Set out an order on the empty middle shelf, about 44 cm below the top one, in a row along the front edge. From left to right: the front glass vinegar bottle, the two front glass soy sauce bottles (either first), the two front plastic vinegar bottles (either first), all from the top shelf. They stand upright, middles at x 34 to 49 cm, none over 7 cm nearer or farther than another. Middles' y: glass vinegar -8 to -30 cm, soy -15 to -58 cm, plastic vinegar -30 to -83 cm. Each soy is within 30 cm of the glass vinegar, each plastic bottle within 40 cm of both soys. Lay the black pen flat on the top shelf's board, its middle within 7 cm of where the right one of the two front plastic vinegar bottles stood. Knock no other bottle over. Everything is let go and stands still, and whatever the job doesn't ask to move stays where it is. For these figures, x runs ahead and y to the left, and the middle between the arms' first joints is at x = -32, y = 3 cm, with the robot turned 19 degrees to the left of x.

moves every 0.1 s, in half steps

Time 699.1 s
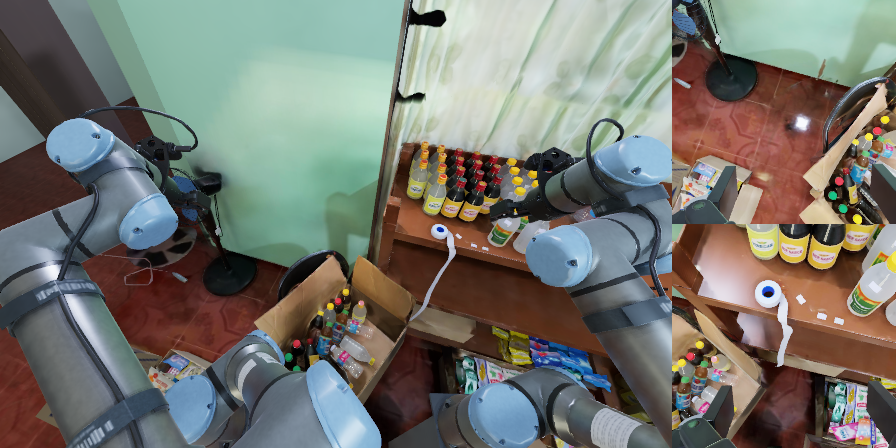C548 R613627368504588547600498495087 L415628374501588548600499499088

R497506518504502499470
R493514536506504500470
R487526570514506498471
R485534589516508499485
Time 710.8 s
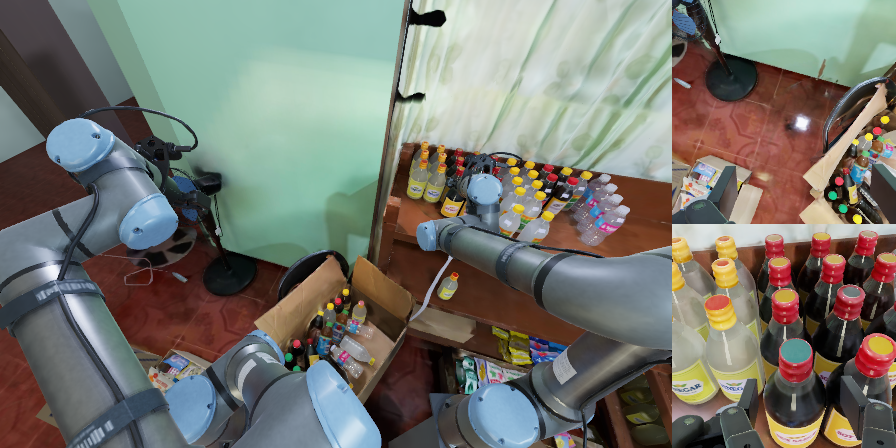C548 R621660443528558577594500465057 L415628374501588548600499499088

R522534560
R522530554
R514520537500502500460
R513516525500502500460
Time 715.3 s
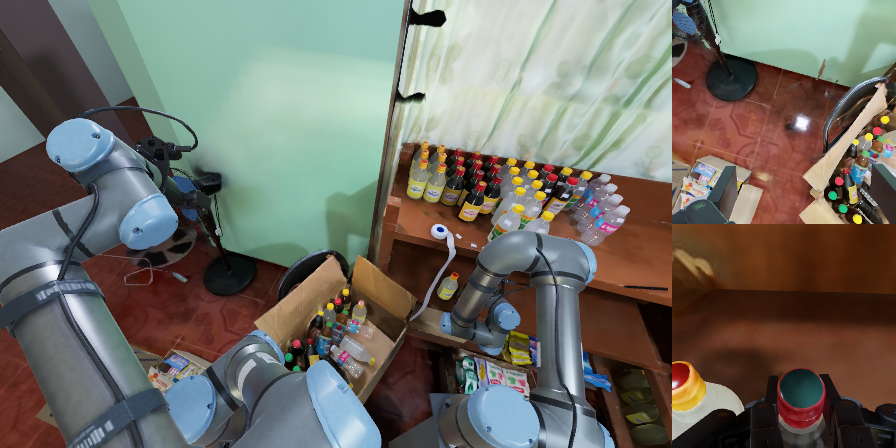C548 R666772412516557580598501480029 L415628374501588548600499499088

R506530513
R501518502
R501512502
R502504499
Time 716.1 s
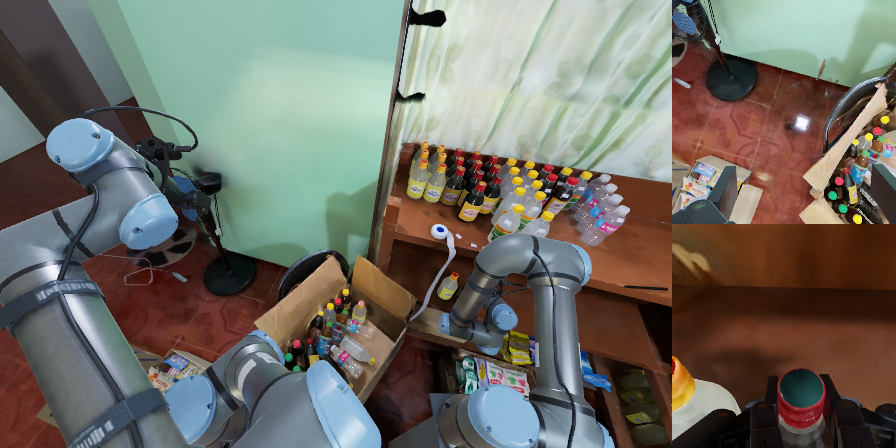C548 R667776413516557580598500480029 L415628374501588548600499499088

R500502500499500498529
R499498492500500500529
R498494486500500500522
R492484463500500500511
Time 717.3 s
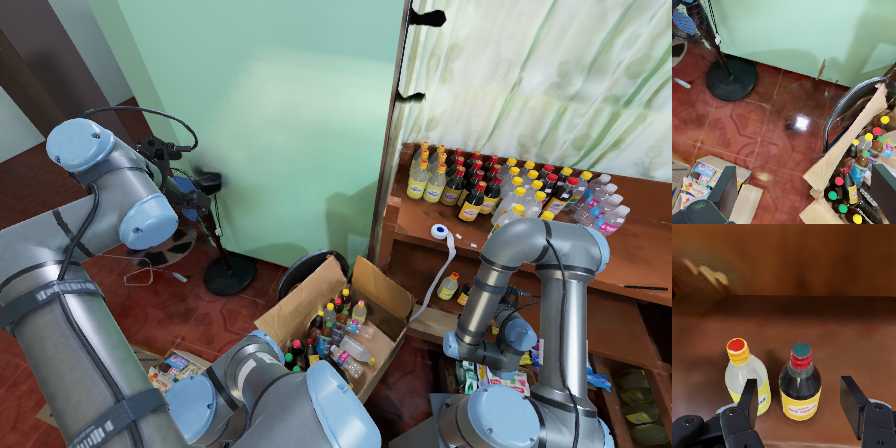C548 R655743386520558579597500475057 L415628374501588548600499499088

R456344512
R455344517500504500500
R455344517501504502500
R456344519503506501500
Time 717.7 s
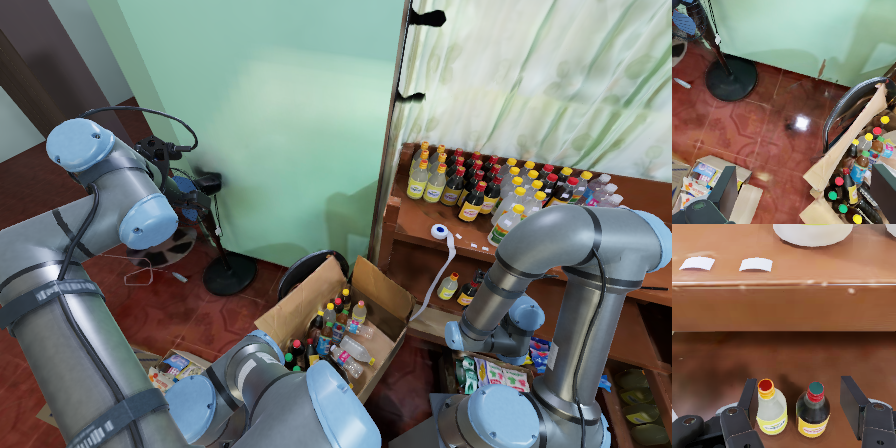C548 R647715388523558578596500472057 L415628374501588548600499499088

R457344523
R461350542502504499500
R466354562500504500500
R472366589500506500500
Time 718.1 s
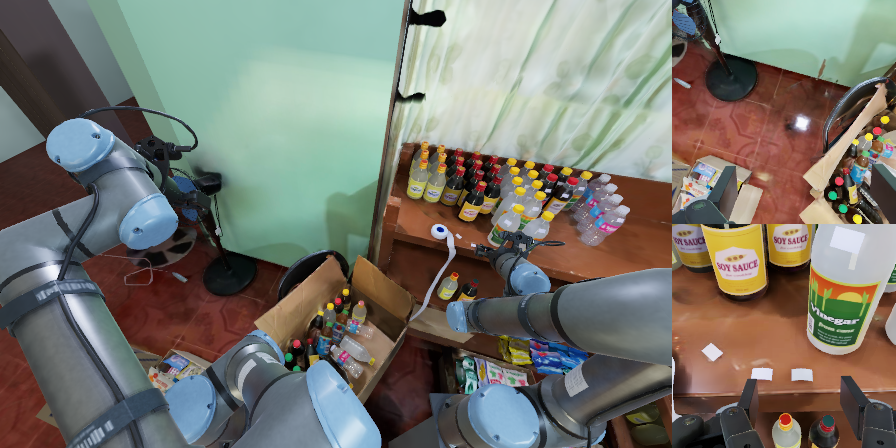C548 R640688397525558578595500469057 L415628374501588548600499499088

R477376602
R482388618502506499500
R485392621
R485406608500504500500
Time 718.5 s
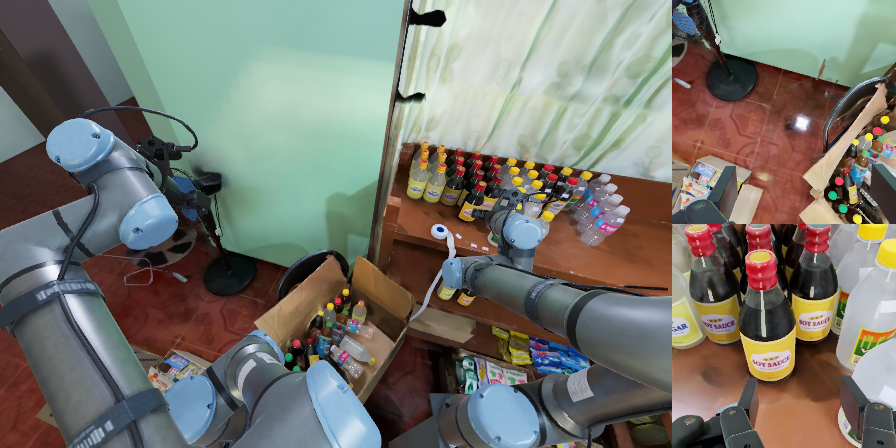C548 R637667418528557577594500466057 L415628374501588548600499499088

R489420594500504500500
R491442568
R492456553
R495478525
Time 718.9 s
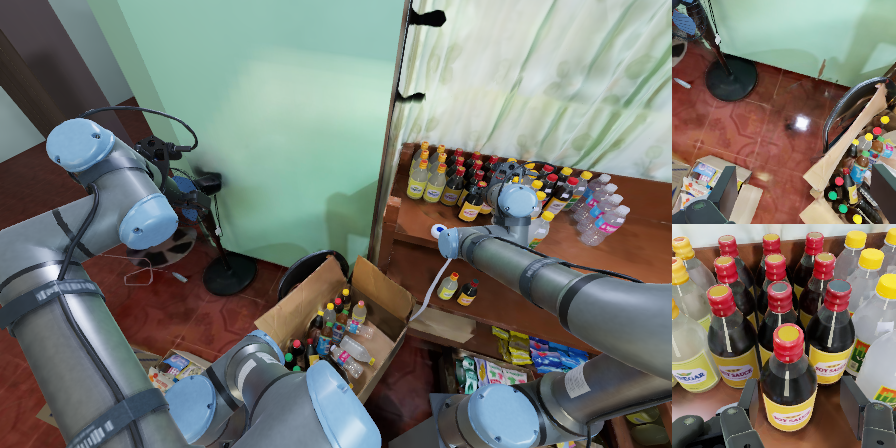C548 R636657430529557577594500465057 L415628374501588548600499499088

R497490511
hold
hold
R504508518
R509516535
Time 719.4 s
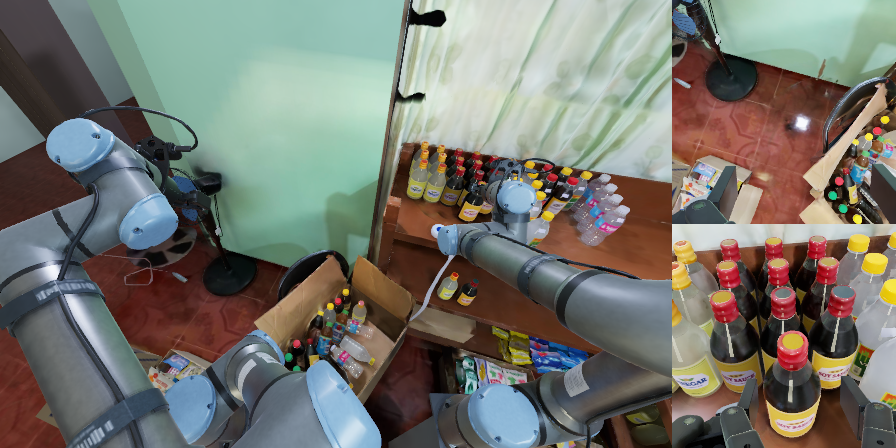C548 R636657432529557577594500465057 L415628374501588548600499499088

R517526553
R522532560
R522532560
R519528553
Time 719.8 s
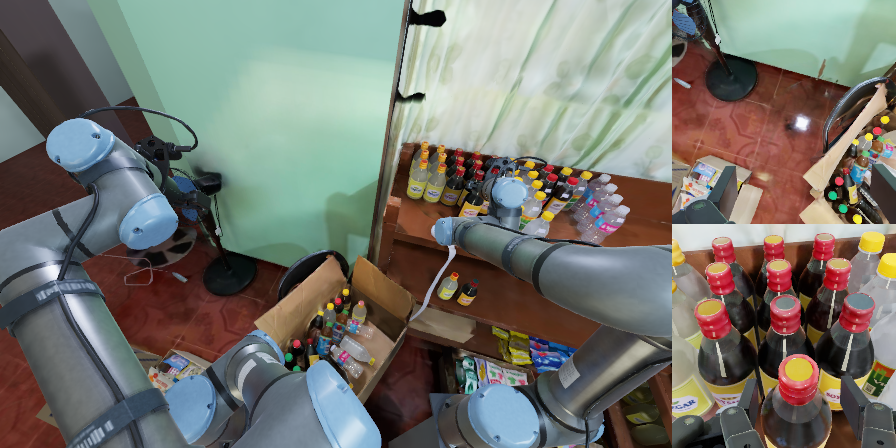C548 R639663443529557577594500465057 L415628374501588548600499499088

R514520535500500500460
R510514524500500500460
R506504511500500500460
R502500506500500500460
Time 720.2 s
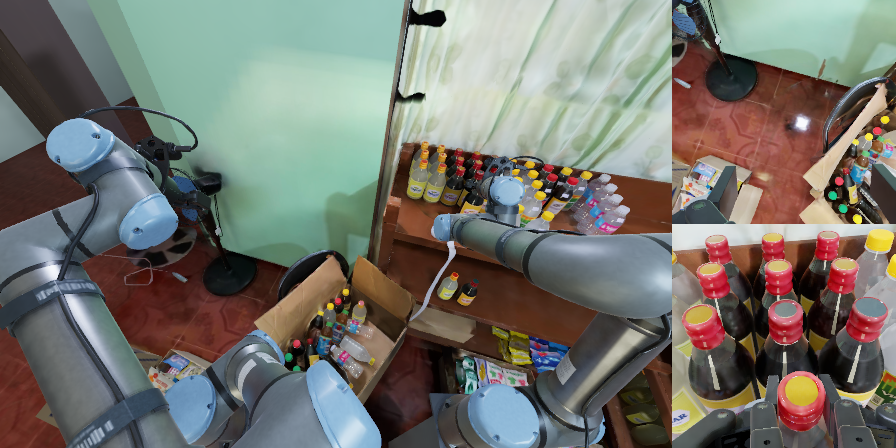C548 R641665447529558576594500465029 L415628374501588548600499499088

R501498502500500500471
R501498502500500500471
R500490500500500500471
R499480498
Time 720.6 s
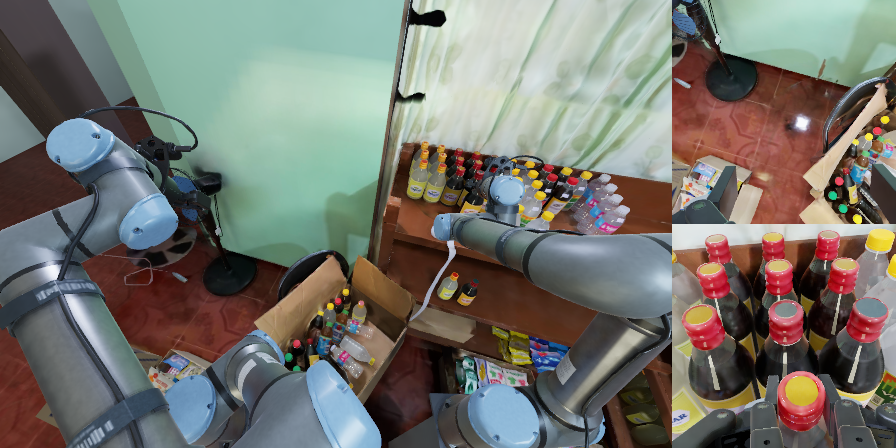C548 R641665447529558576594500465029 L415628374501588548600499499088

R496460482
R490444470
R480450433
R474466408
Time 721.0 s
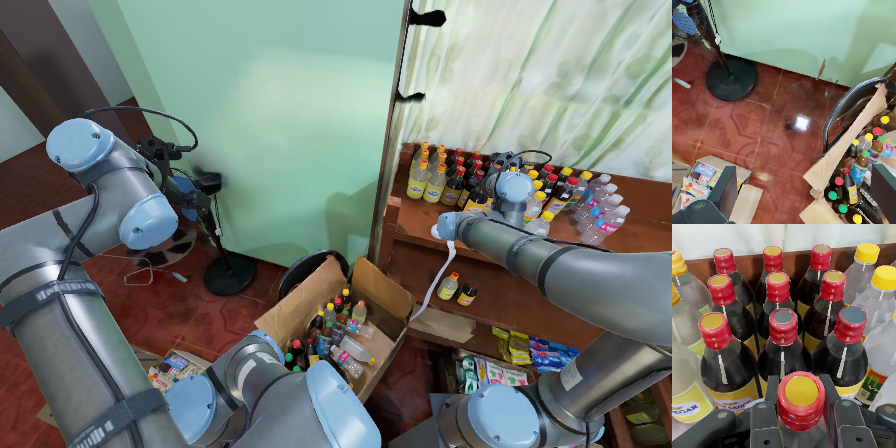C548 R640658442529558576594500465029 L415628374501588548600499499088

R480478374
R487480359
R511488349
R527494352
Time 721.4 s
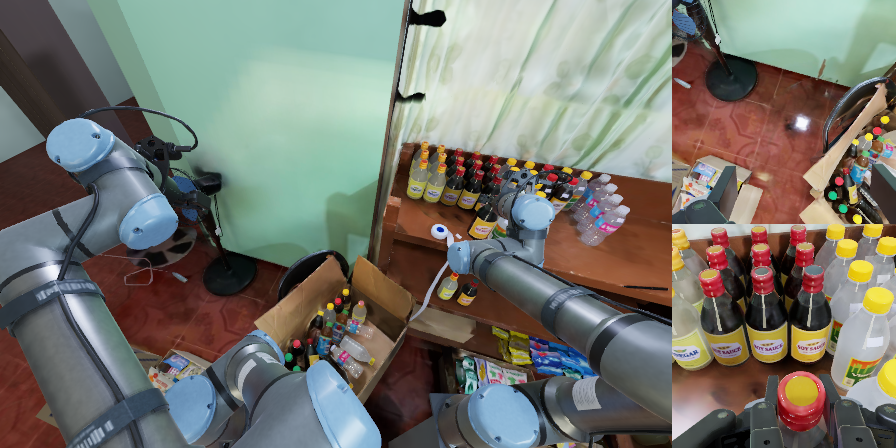C548 R637655416529558576594500465029 L415628374501588548600499499088

R545502355502498499490
R547506356
R552538371
R552568388
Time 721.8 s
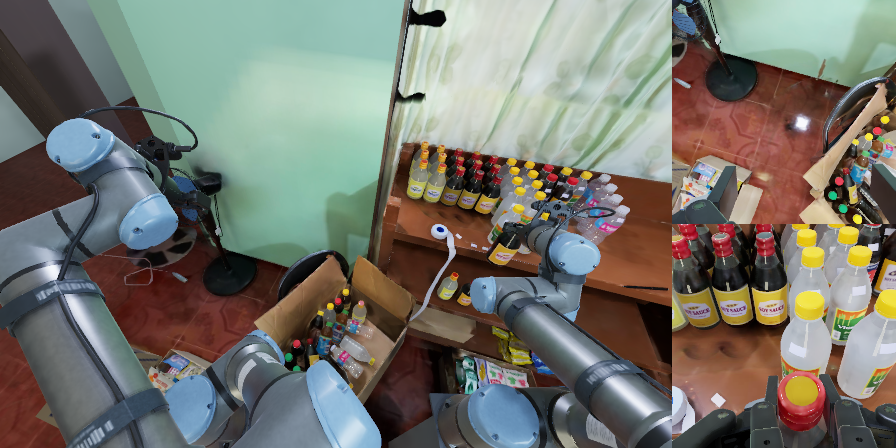C548 R647660388528558577594500466029 L415628374501588548600499499088

R548610429501498502490
R544628460
R541646482
R541646484499498498490
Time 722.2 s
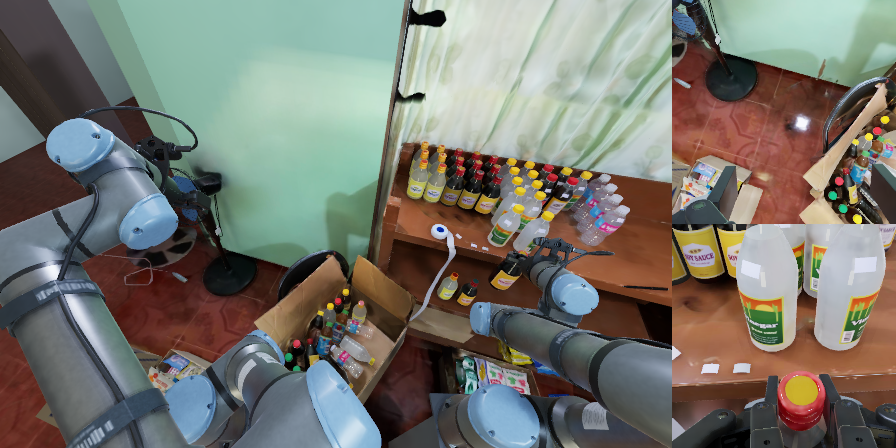C548 R655684380527558577594500467029 L415628374501588548600499499088

R540646487
R540646487
R539646485500498500490
R539646485
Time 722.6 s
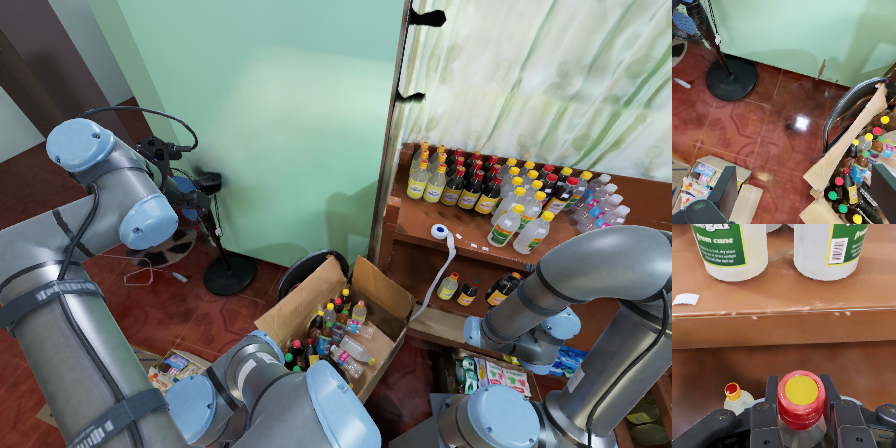C548 R663711377526558577595500468029 L415628374501588548600499499088

R540646487
R541646489502498499490
R542646493
R542646494
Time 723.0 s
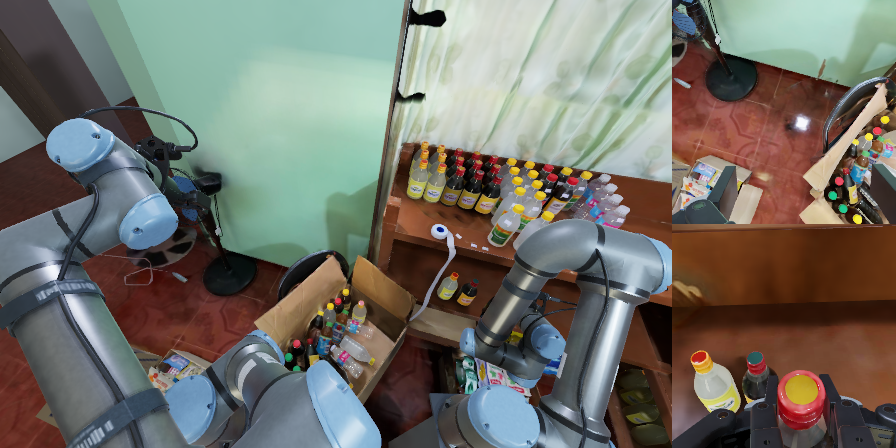C548 R670739376525557578595500469029 L415628374501588548600499499088

R547636522
R552628544500498500490
R556602587
R556584606
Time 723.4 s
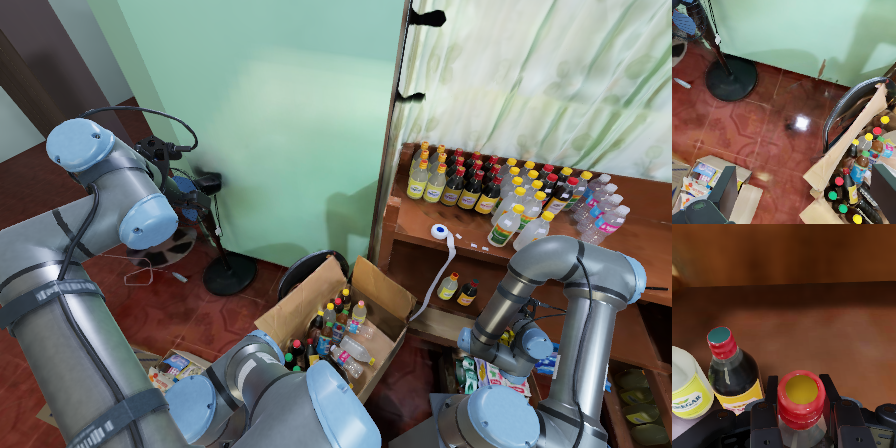C548 R680761386525558578595500470029 L415628374501588548600499499088

R548552615
R540538603
R526534573
R519540551
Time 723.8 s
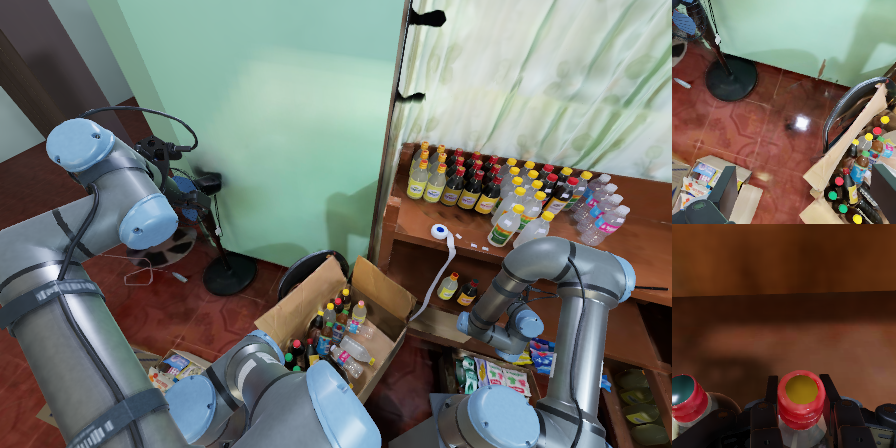C548 R687769403525557578595500470029 L415628374501588548600499499088

R507538523
R504530513
R501518504
R501510504
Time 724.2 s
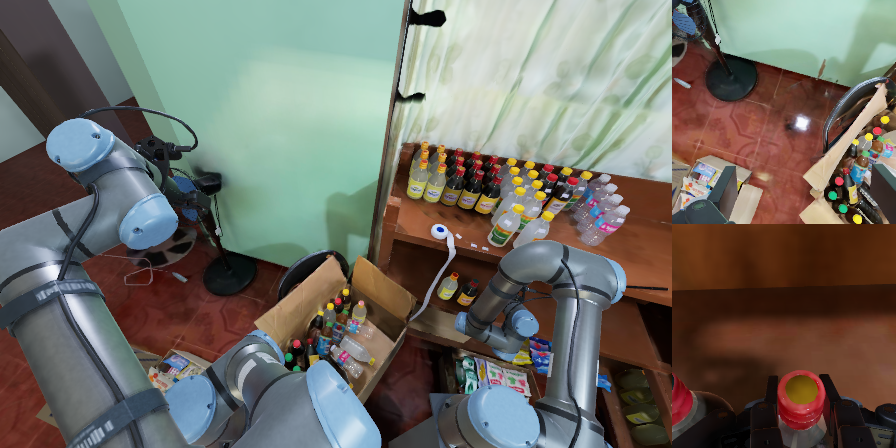C548 R688775405525558578595500470029 L415628374501588548600499499088

hold
hold
hold
hold
R498502501500500500529
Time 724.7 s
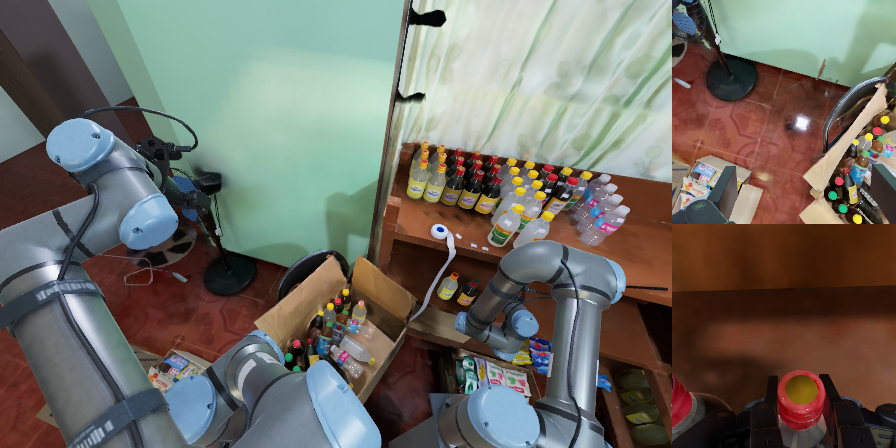C548 R688775405525557578595500470029 L415628374501588548600499499088

R498500501500500500529
R496498493500500500529
R496494487500500500522
R489484468500500500511
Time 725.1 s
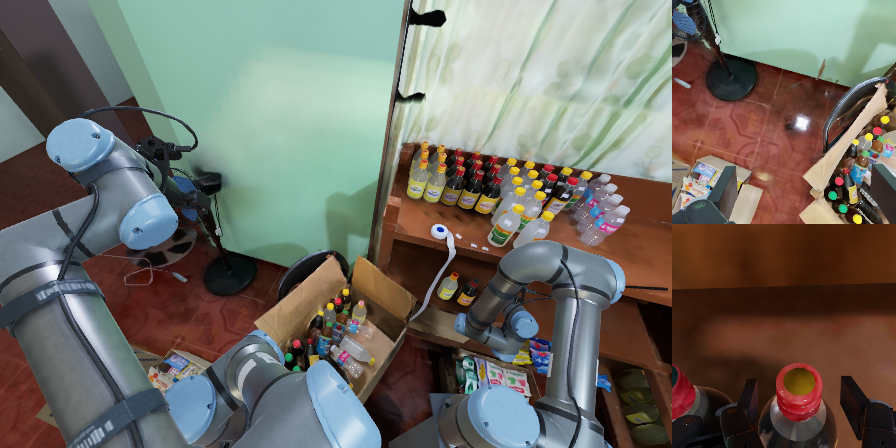C548 R687774403525557578595500470058 L415628374501588548600499499088

R486474452
R478458425
R473450412
R463422407500502500500
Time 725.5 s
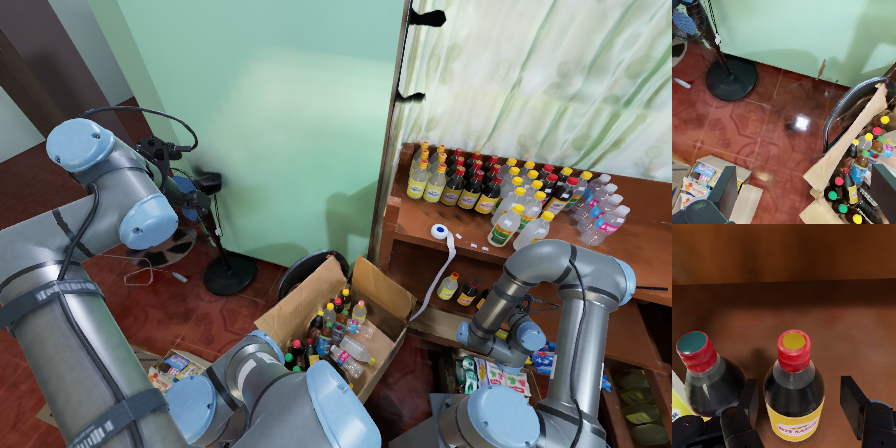C548 R683769392525558578595500470057 L415628374501588548600499499088

R457404413
R454376444
R455368471502502499500
R458356499
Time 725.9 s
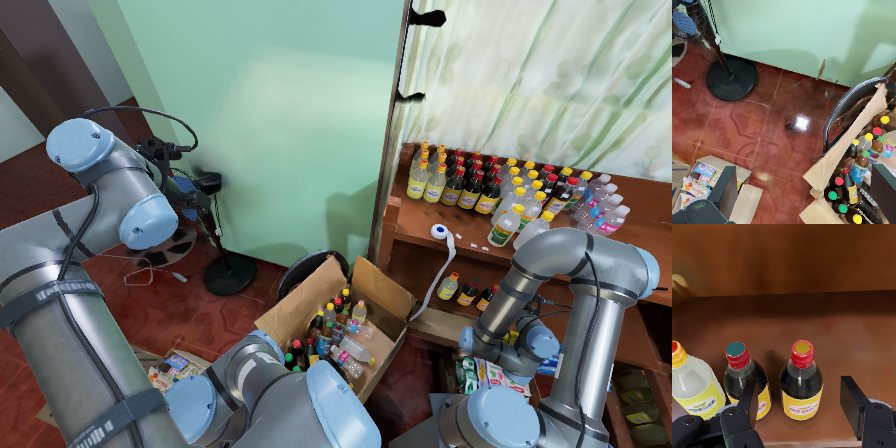C548 R674745380526558578595500468057 L415628374501588548600499499088

R458358507
R461356515
R461358515500502500500
R461356515
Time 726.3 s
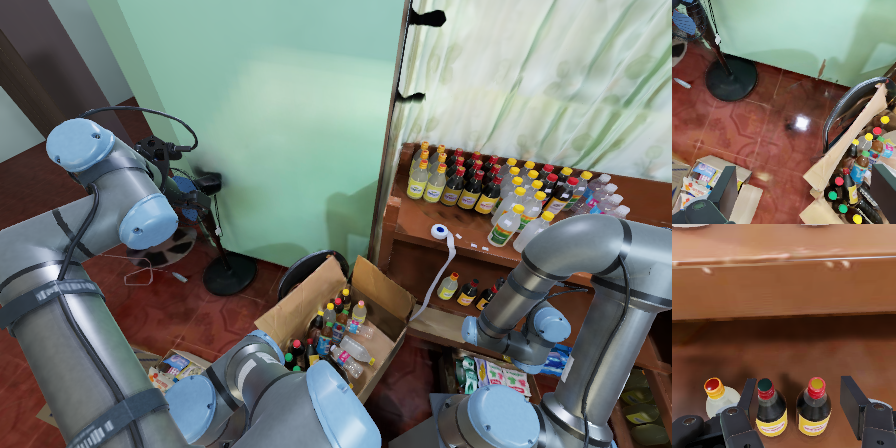C548 R667719382527558577595500468057 L415628374501588548600499499088

R458356514
R461356517502502499500
R463356523
R469358533
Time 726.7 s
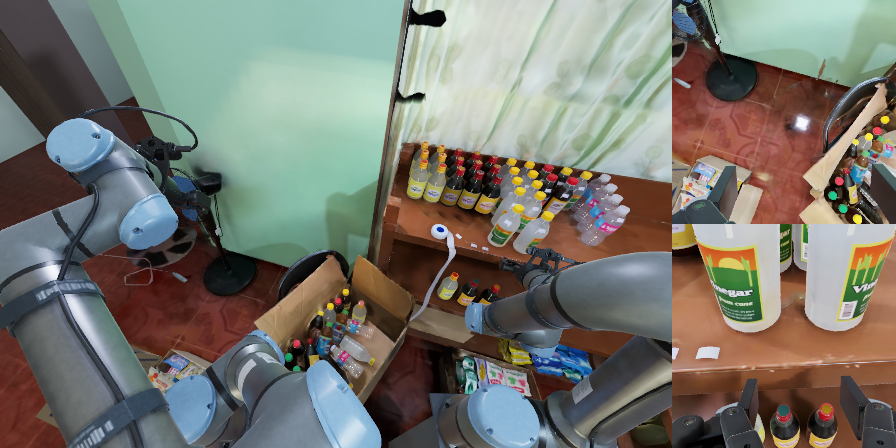C548 R661697385528558577594500466057 L415628374501588548600499499088

R473356540
R478360547500502500500
R481360552
R485378551
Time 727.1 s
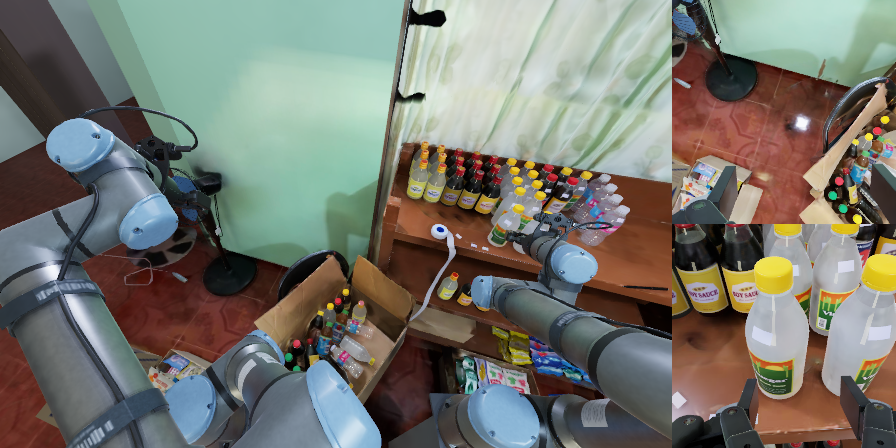C548 R656668394528558576594500466057 L415628374501588548600499499088

R487392544502502499500
R490424533
R493440523
R497470511
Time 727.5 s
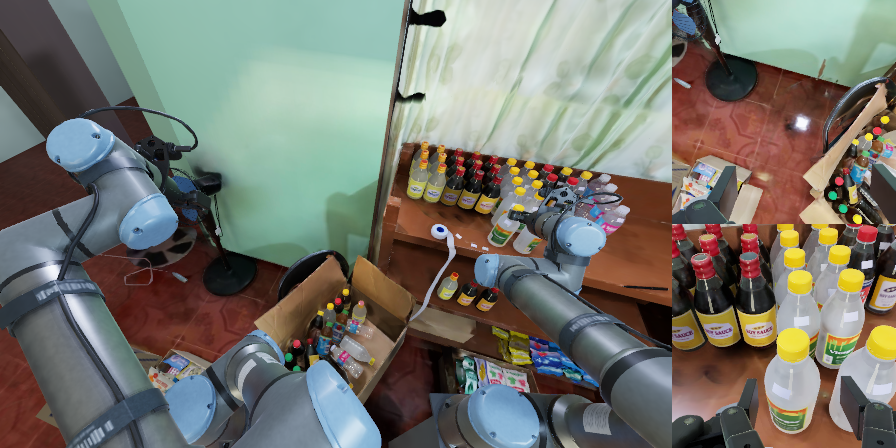C548 R654656400529558576594500465057 L415628374501588548600499499088

R497484505
hold
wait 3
R508506516
R513516532
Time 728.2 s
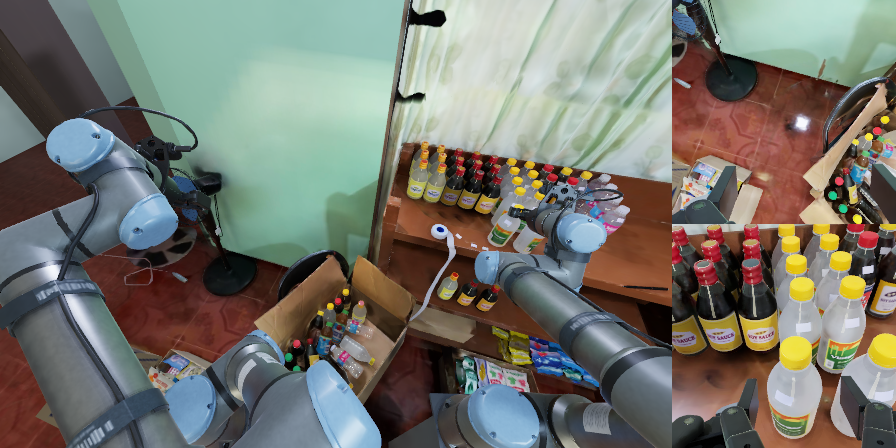C548 R655654402529557577594500465057 L415628374501588548600499499088

R521528552
R524534560
R524534560
R521532550
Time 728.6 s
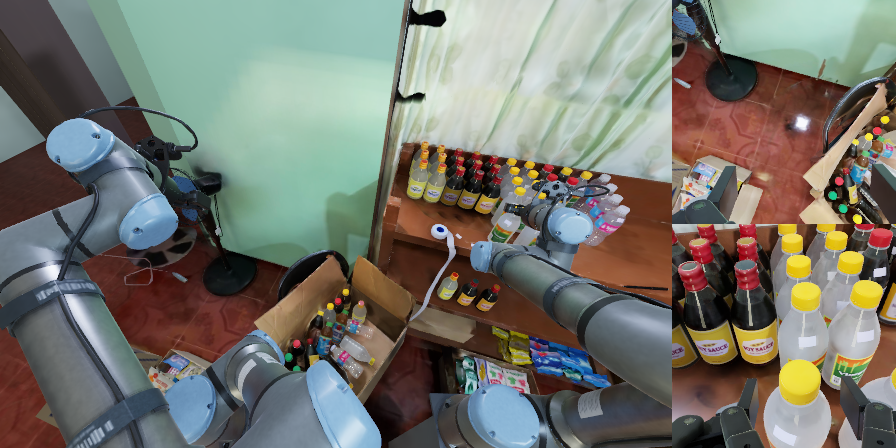C548 R658660412529557577594500465057 L415628374501588548600499499088

R514522535500500500460
R512514523500500500460
R506506511500500500460
R503502503500500500460
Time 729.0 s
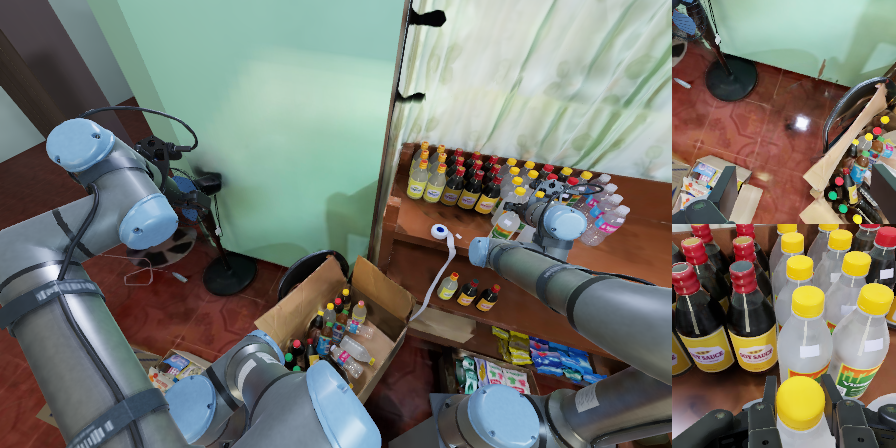C548 R660662416529557577594500465031 L415628374501588548600499499088

R500502500500500500468
R500502500500500500468
R499492498500500500468
R499482496
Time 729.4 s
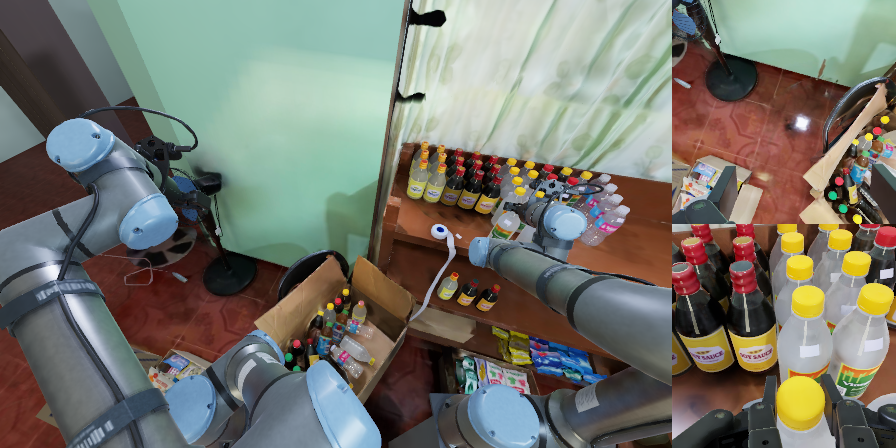C548 R660662416529557577594500465031 L415628374501588548600499499088

R496462482
R494446470
R495450432
R495466403
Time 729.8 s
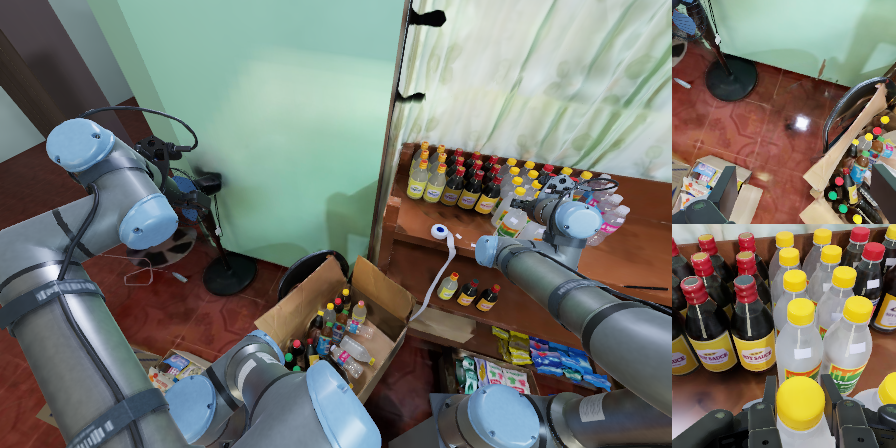C548 R659654411529557577594500465031 L415628374501588548600499499088

R520486369
R542494360
R568520360
R571538371
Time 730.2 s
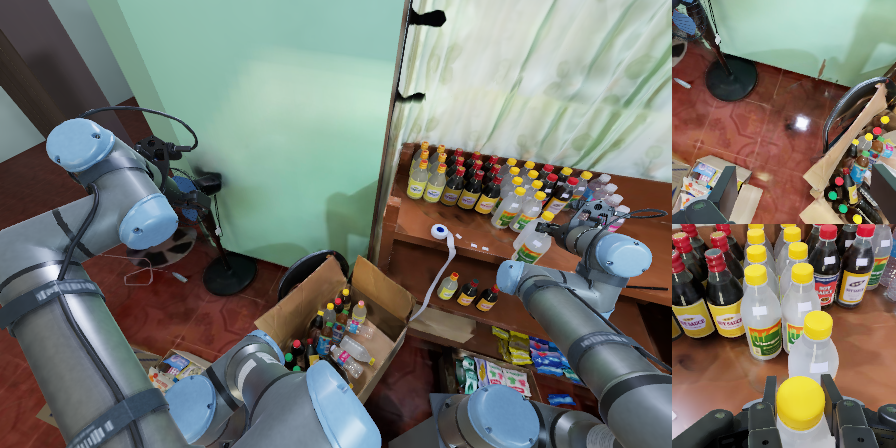C548 R667655384529557577594500465031 L415628374501588548600499499088

R566586407
R555618438
R545648470
R542650480
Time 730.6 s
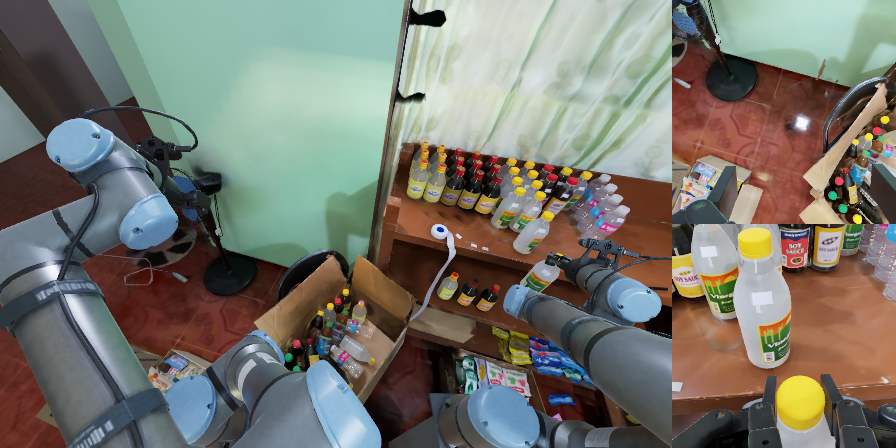C548 R678676373529557577594500465031 L415628374501588548600499499088

R535654486
R535654484
R535654486
R537654486
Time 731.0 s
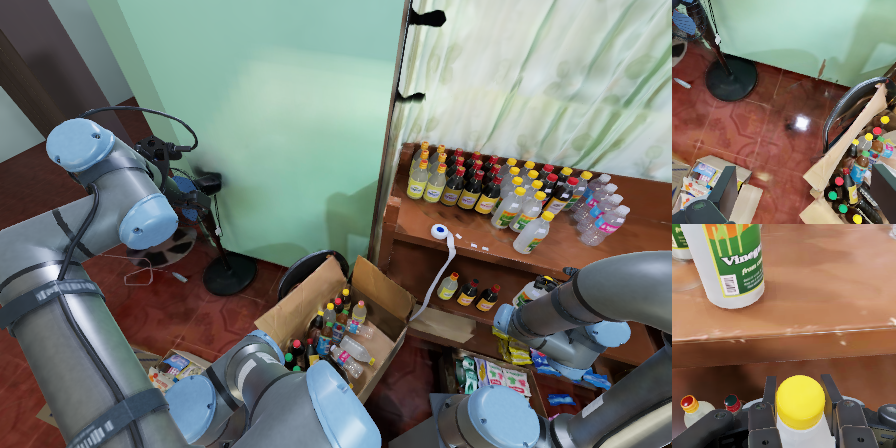C548 R684705370529557577594500465031 L415628374501588548600499499088

R537654486
R537652486
R537654490
R537652492
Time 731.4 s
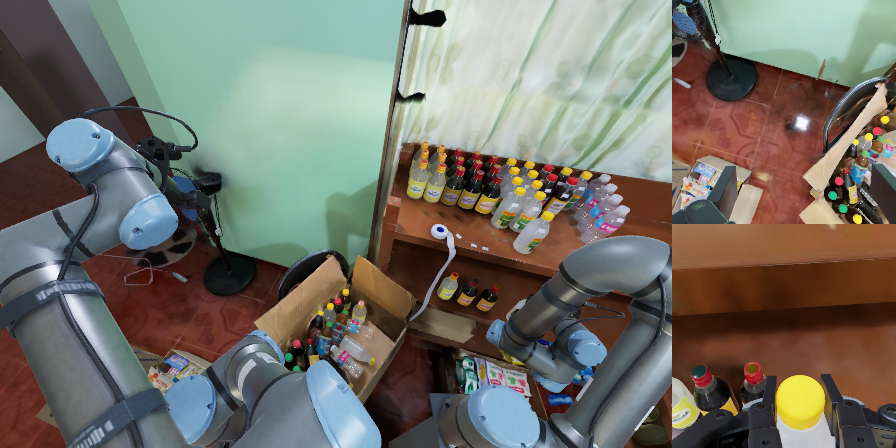C548 R691733369529557577594500465031 L415628374501588548600499499088

R543646515
R548640537
R555616577
R556596600
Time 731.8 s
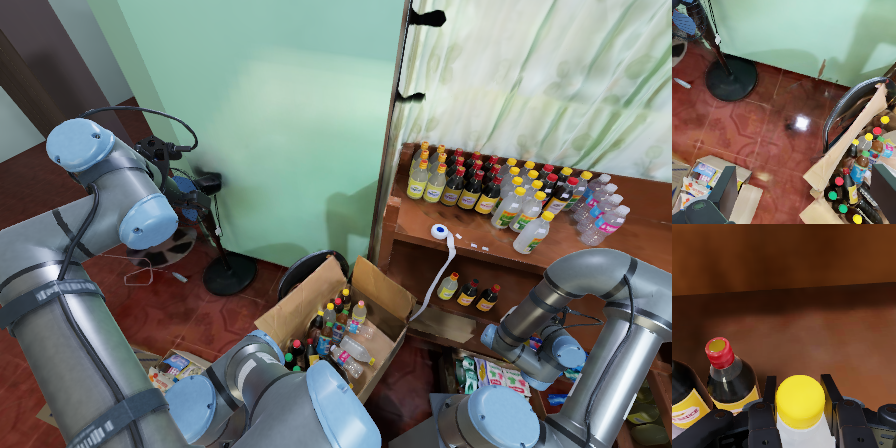C548 R700757378529557577594500465031 L415628374501588548600499499088

R549562612
R540544603
R526536573
R519542551
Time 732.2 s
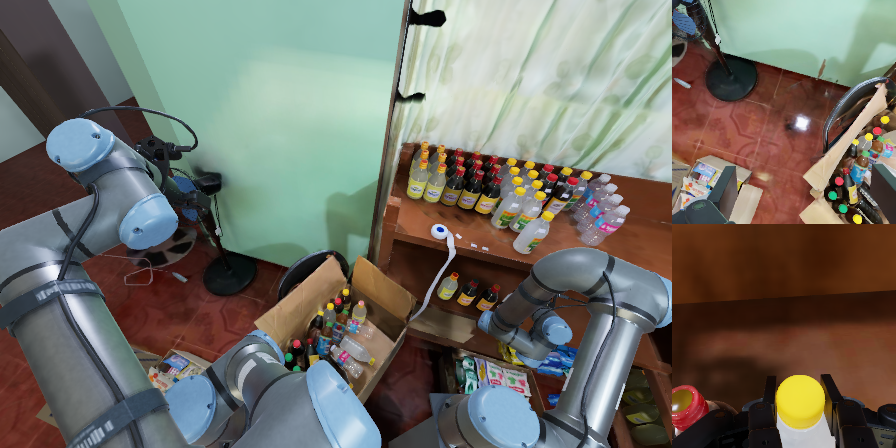C548 R707766395529557577594500465031 L415628374501588548600499499088

R507542523
R504532513
R501520502
R501512502
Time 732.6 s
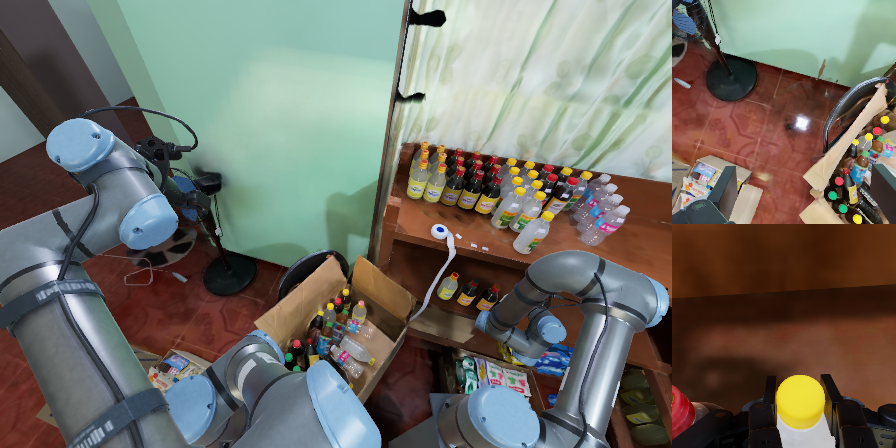C548 R708771397529557577594500465031 L415628374501588548600499499088

R500506500
R499504498
R499504498
R499504498
R499504498
R499504496
R499504496
R499504496
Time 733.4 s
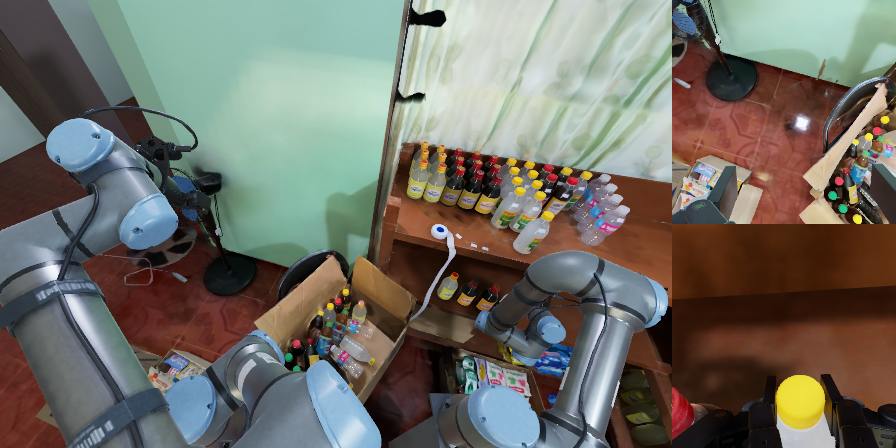C548 R708771397529557577594500465031 L415628374501588548600499499088

R499504498498500501526
R499504498498500501526
R495500491498500501526
R493494485500500500521
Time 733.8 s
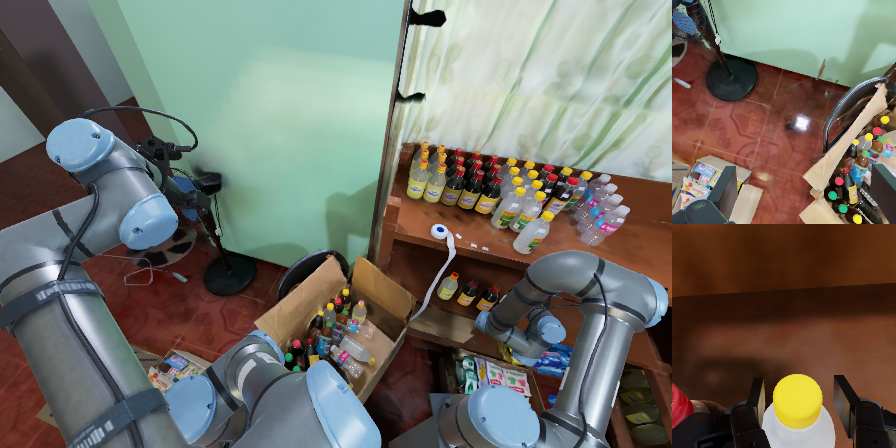C548 R708772397529558576594500465049 L415628374501588548600499499088

R486482465500500500509
R483474447
R470456421
R464444409
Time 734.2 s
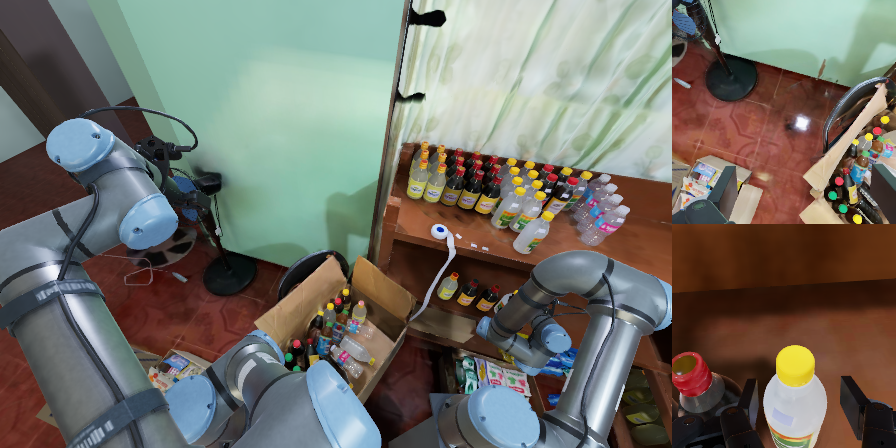C548 R704766386529558576594500465057 L415628374501588548600499499088

R453412408
R450388418
R451362453
R455354479
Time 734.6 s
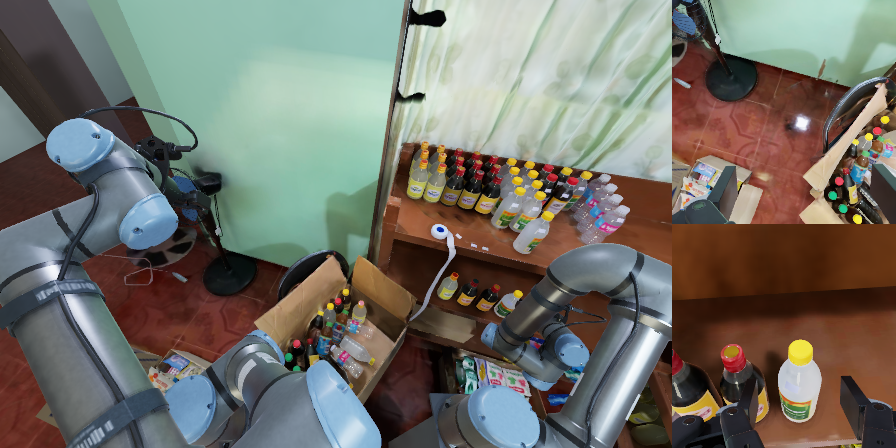C548 R695745373529558576594500465057 L415628374501588548600499499088

R456348506
R455348511
R456348514
R458348512
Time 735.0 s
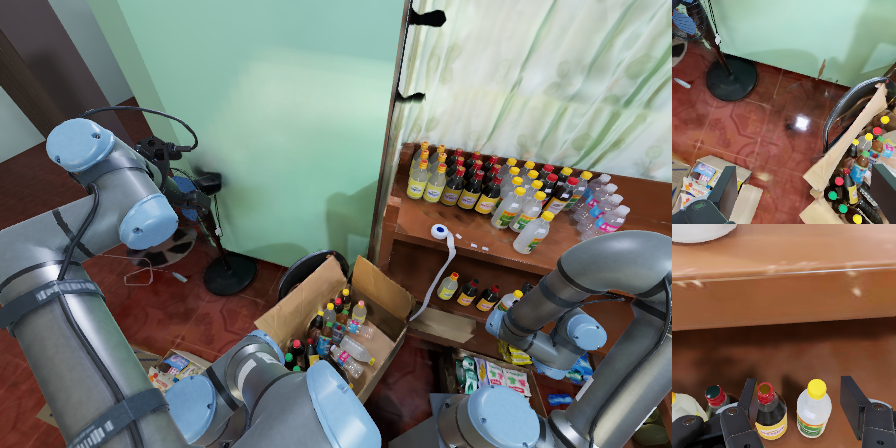C548 R687717375529558576594500465057 L415628374501588548600499499088

R459348516
R460348519
R464350526
R469350533
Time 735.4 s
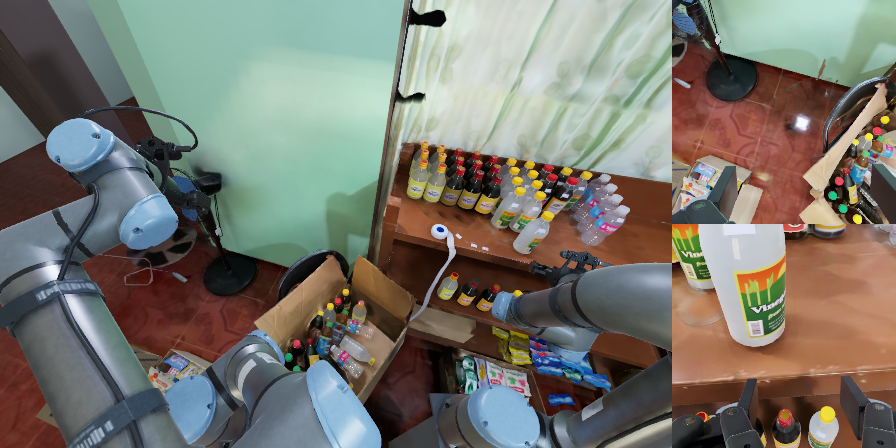C548 R680689379529558576594500465057 L415628374501588548600499499088

R476350544
R481350551
R485368549
R487384544
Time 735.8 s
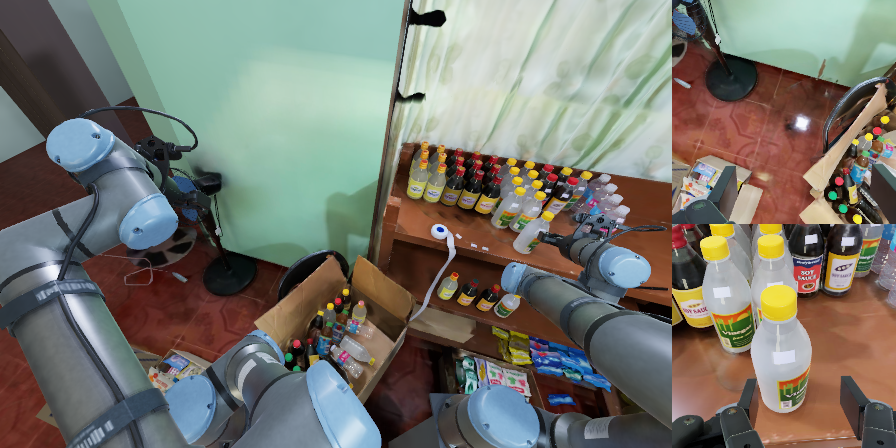C548 R676663388529558576594500465057 L415628374501588548600499499088

R489418531
R493438523
R496472512
R499488504
